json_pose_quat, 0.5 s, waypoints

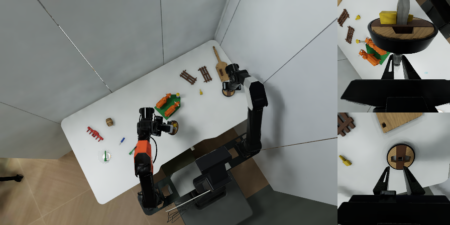R 357 -406 54, 3 -1 -100, -46 -89 -1, 32. L 326 72 157, -10 -54 -84, -80 55 -26, 20. Camera 119 148 1462, 20 -10 -98, -46 -89 0
{"right": {"position": [0.357, -0.406, 0.054], "rotation": [0.000, 0.971, -0.239, 0.017], "gripper": 0.032}, "left": {"position": [0.326, 0.072, 0.157], "rotation": [0.170, 0.415, -0.863, 0.231], "gripper": 0.020}}

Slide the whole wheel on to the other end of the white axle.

{"right": {"position": [0.360, -0.423, 0.049], "rotation": [-0.002, 0.970, -0.244, 0.001], "gripper": 0.033}, "left": {"position": [0.327, 0.072, 0.157], "rotation": [0.169, 0.415, -0.863, 0.231], "gripper": 0.000}}
